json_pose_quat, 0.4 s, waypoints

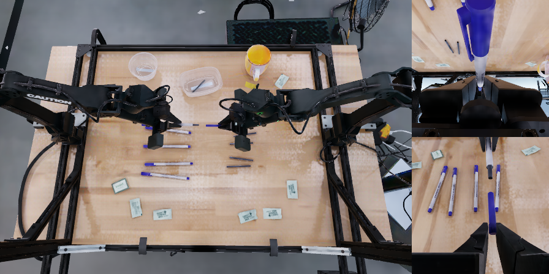R -4 -59 151, 1 78 -62, 100 -2 0, 7. L -3 77 154, 0 -76 -65, 100 -1 0, 8. Camera -309 -17 972, 31 1 -95, 1 -100 -1
{"right": {"position": [-0.004, -0.059, 0.151], "rotation": [0.305, -0.642, -0.631, -0.311], "gripper": 0.007}, "left": {"position": [-0.003, 0.077, 0.154], "rotation": [0.296, 0.646, 0.639, -0.295], "gripper": 0.008}}

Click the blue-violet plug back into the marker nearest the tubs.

{"right": {"position": [-0.003, 0.020, 0.153], "rotation": [0.306, -0.642, -0.631, -0.311], "gripper": 0.000}, "left": {"rotation": [0.294, 0.645, 0.640, -0.296], "gripper": 0.000}}
